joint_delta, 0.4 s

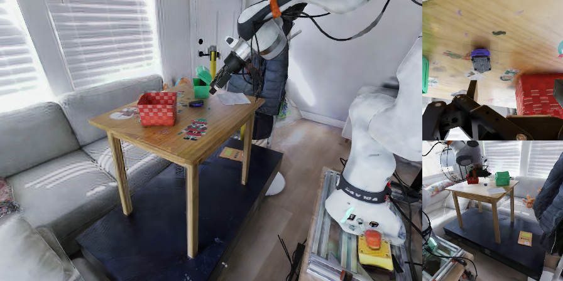R joints 31 -13 -42 -136 39 152 -72, 584 -64 89, 54 34 -77, -51 86 3, 87. Camera 145 670 366, 44 -73 -52, -86 -51 1

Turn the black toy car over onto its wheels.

R535529465515577505414500
